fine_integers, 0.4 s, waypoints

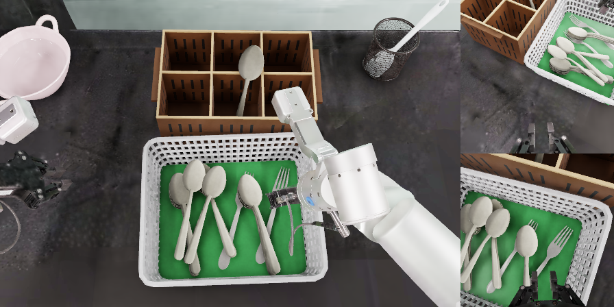R 429 -71 100, 28 25 -93, 36 -92 -14, 17. L 427 282 161, 34 -55 -76, -85 -53 0, 18. Camera 152 4 873, 41 2 -91, 2 -100 -1
42932,-7131,10025,-28617,-5055,-4727,1680,42691,28210,16121,23427,-12877,8528,1776

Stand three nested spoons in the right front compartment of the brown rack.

42170,-5974,9713,-28802,-4855,-3634,1634,42714,29050,16214,23319,-13064,8546,1861
